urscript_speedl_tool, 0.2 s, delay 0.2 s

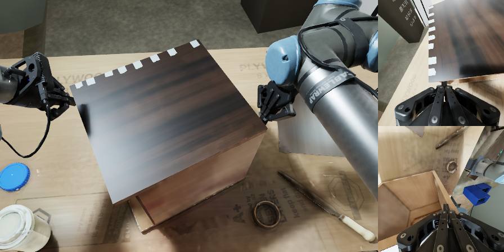R 184 579 350, -34 84 -41, 34 -29 -89, 0. L -311 579 420, 42 83 37, 34 23 -91, 1. Camera 902, 0 86 51, 100 0 0

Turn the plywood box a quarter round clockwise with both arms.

speedl(in_tool([-0.002, 0.007, 0.003, 0.00, 0.00, 0.00]), a=5) # right
rq_move(255) # right
speedl(in_tool([0.000, -0.003, 0.000, -0.01, 0.00, 0.02]), a=5) # left
rq_move(254) # left
